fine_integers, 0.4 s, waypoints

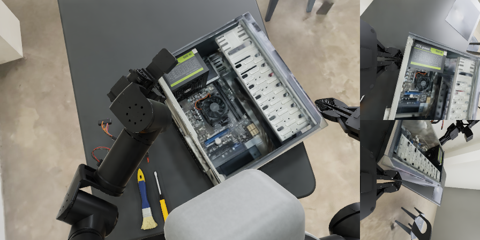R 341 -418 145, 69 41 -60, 52 -85 1, 0. L 484 28 124, 18 -32 -93, -88 -47 0, 0. Camera 150 50 1141, 23 -6 -97, -24 -97 0
34093,-41810,14549,-25208,-7148,-12709,0,48439,2787,12438,24972,-14962,4822,0

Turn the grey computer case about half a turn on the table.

28216,-38750,14231,-24825,-7110,-12855,17,52640,-261,13195,24661,-14007,6147,0
